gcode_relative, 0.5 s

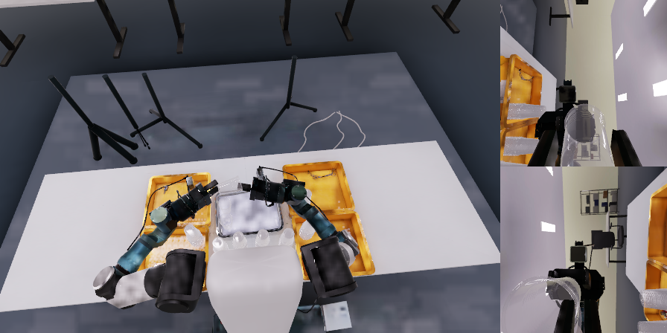R 369 28 334, 24 97 9, -3 10 -99, 8. L 363 132 366, 55 -83 0, 0 0 100, 48. Camera -145 6 1334, 52 -2 -85, -9 -100 -2

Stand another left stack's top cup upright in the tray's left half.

T1 G91 G1 X5.0 Y-5.6 Z-7.5 A-5.3 B-1.6 C0.3 S5.4
T2 G91 G1 X-7.6 Y9.8 Z-6.5 A5.2 B0.9 C-6.6 S48.2
